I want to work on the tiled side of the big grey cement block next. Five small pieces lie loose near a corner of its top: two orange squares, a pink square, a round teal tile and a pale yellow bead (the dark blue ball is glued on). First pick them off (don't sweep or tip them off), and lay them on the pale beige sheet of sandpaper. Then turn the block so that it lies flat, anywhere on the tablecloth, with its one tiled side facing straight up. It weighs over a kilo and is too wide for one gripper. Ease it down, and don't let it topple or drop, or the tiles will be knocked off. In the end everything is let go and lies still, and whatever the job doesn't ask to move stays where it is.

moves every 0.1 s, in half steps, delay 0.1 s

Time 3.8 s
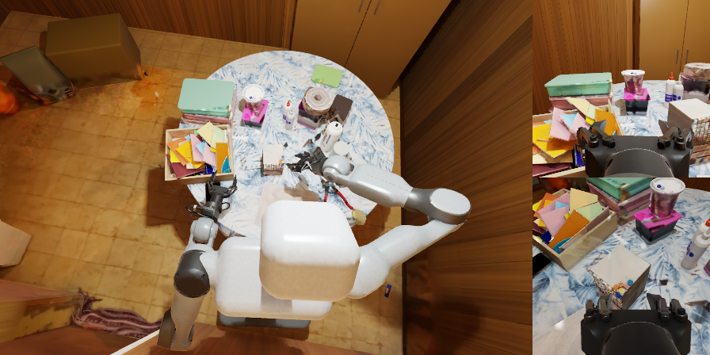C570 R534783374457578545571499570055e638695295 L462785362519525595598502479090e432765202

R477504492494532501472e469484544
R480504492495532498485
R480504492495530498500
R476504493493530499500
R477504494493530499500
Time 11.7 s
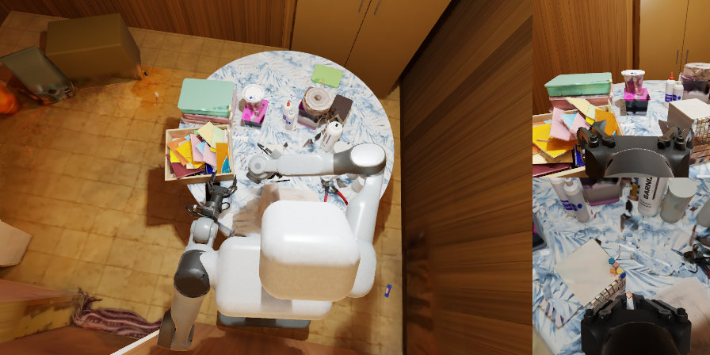C570 R520790364527591533580498440013e586696335 L462785362519525595598502479090e432765202

R497496490
R497496495
R497496499
R497496499
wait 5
R504522503501492497500e504512500
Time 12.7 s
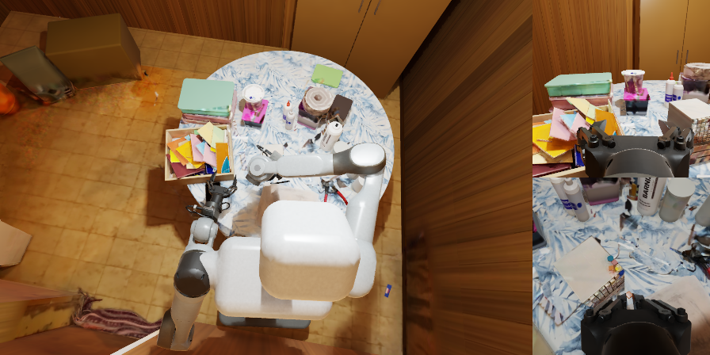C570 R519789363527591533581498441013e586697334 L462785362519525595598502479090e432765202

R511578499504470495500e514542497
R512644471504448495500e525576491
R511684419495436496500e533596485
R502674384488438499500e531592481
R501618395487458500500e523564483
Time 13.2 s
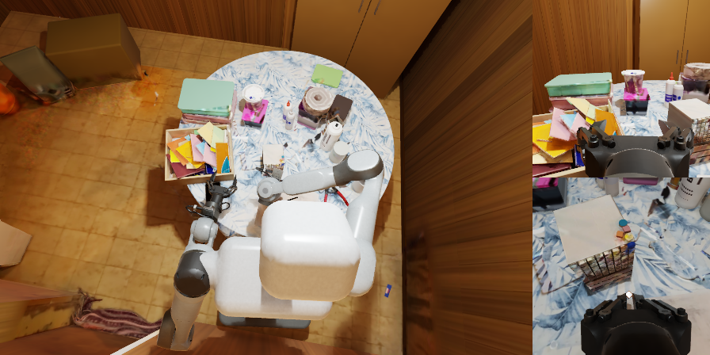C570 R519815357513589545597498476013e590708333 L462785362519525595598502479090e432765202

R504554444491482500500e511530492
R502514487
hold
hold
hold
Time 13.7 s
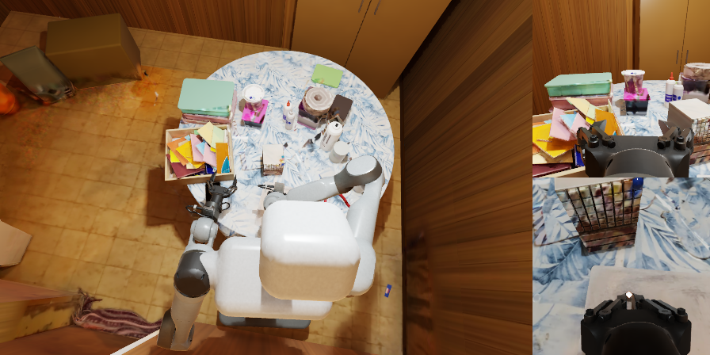C570 R519826347507591542599498489013e592715331 L462785362519525595598502479090e432765202

R502516499
R502528499
R504528498
R500522500
R498512501500500500514
R497506499500500500508
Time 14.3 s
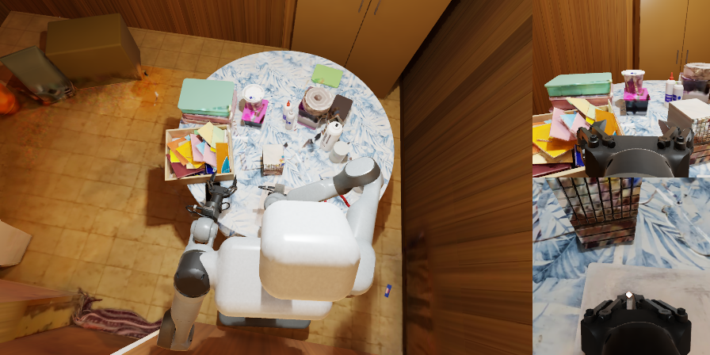C570 R520830347507591541599498489014e592717331 L462785362519525595598502479090e432765202

R497502499500500500505
hold
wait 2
R500488500
R500476500
R498468501
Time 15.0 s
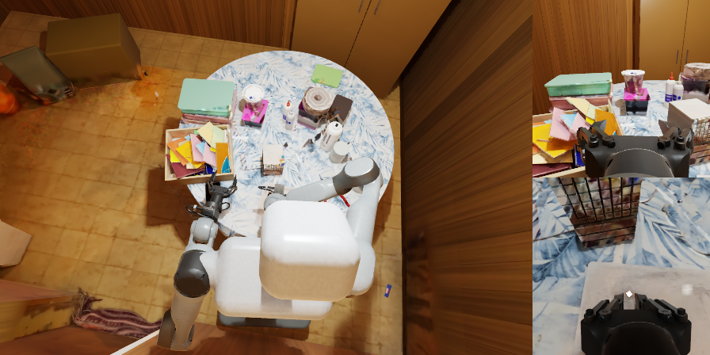C570 R520830346507591541599497489021e592717331 L462785362519525595598502479090e432765202

R499466503
R501478502
R500490504
R502496504
R501496502
